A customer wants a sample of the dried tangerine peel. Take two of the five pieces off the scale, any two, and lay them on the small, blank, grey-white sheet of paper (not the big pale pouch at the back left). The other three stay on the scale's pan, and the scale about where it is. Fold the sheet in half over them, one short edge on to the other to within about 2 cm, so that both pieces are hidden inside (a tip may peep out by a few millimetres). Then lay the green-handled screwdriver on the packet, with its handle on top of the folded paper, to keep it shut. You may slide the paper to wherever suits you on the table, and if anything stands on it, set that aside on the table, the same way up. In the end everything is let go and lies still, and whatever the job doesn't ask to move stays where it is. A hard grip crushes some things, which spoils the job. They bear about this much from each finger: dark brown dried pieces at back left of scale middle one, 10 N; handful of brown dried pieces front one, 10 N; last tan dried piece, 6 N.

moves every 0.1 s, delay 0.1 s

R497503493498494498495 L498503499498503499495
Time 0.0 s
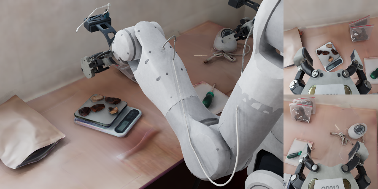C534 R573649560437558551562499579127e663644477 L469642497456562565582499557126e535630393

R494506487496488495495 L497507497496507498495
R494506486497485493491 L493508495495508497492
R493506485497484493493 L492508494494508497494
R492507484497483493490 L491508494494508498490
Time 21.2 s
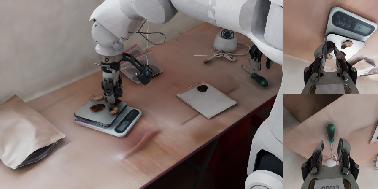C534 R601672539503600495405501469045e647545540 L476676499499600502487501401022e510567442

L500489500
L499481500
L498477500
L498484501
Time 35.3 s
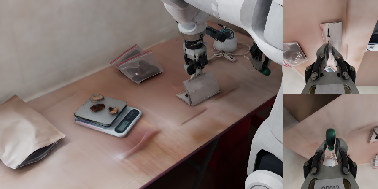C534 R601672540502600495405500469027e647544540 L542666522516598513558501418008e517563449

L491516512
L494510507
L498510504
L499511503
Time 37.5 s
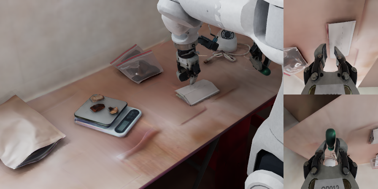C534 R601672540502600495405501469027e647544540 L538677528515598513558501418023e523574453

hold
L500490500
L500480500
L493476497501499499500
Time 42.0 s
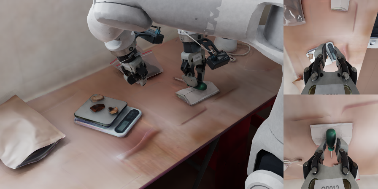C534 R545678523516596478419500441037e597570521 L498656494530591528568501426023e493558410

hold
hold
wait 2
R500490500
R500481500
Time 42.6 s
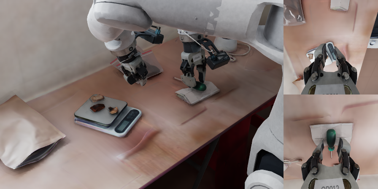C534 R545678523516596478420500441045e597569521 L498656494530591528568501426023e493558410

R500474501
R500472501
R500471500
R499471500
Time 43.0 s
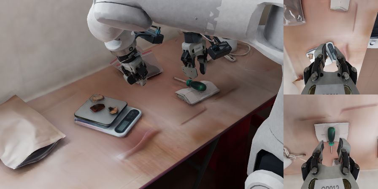C534 R545668523516596479420501440045e598562521 L498656494530591528568501426023e493558410

R500471500
R500471501
R500482501
R499494500
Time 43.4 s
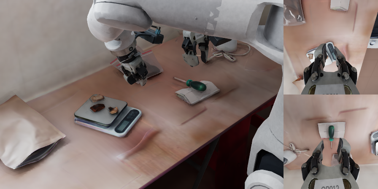C534 R545658523516596479420500440045e600554521 L498656494530591528568501426023e493558410

hold
hold
hold
hold
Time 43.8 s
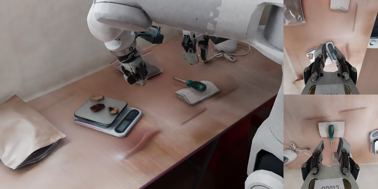C534 R544657523516596479420500440045e600554521 L498656494530591528568501426023e493558410

hold
hold
hold
hold
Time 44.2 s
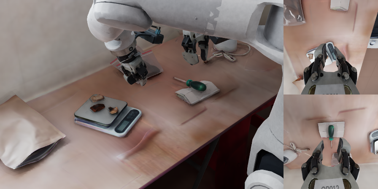C534 R544657523516596479420500441045e600554521 L498656494530591528568501426023e493558410

hold
hold
hold
hold
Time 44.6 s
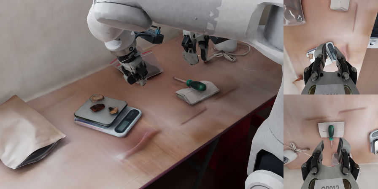C534 R544657523516596479420500441045e600554521 L498656494530591528568501426023e493558410

done
